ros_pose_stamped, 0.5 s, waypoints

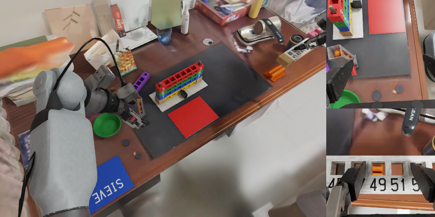R 605 -538 166, 57 8 -82, 15 -99 1, 64. L 580 223 201, 2 -54 -84, -99 -12 5, 92. Camera 231 308 814, 47 -22 -86, -44 -90 -1
right_pose: {position: {x: 0.6047, y: -0.5382, z: 0.1657}, orientation: {x: -0.951, y: -0.075, z: -0.299, w: 0.020}}
right_gripper: {position: 0.0644}
left_pose: {position: {x: 0.5803, y: 0.2229, z: 0.2013}, orientation: {x: 0.722, y: -0.631, z: 0.194, w: 0.207}}
left_gripper: {position: 0.0923}

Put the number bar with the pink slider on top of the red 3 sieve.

right_pose: {position: {x: 0.6473, y: -0.3575, z: 0.2043}, orientation: {x: -0.951, y: -0.075, z: -0.299, w: 0.020}}
right_gripper: {position: 0.0231}
left_pose: {position: {x: 0.5136, y: 0.3747, z: 0.1396}, orientation: {x: 0.735, y: -0.650, z: 0.116, w: 0.153}}
